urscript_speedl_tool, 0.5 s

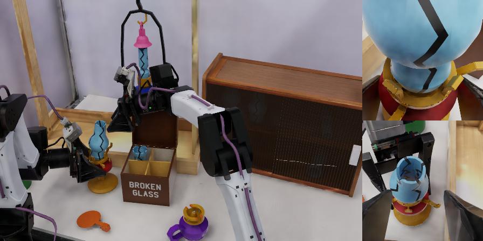R -197 659 986, -96 26 6, 6 -1 100, 56. L -249 804 970, 93 14 33, 35 -7 -94, 74. Camera 884, 0 55 83, 100 0 0

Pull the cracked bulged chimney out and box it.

speedl(in_tool([-0.001, 0.000, 0.000, 0.00, 0.00, 0.00]), a=5) # right
rq_move(90) # right
speedl(in_tool([-0.002, 0.000, -0.001, 0.01, 0.00, -0.01]), a=5) # left
rq_move(121) # left
